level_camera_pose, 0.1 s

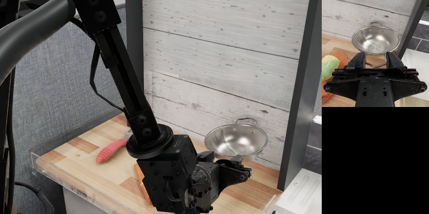R 88 316 452, 46 28 84, 89 -14 -44, 36. Camera 403, 0 45 89, 100 0 0
R522579363546528584589486456036

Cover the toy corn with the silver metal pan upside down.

R520575362542527586585456472021
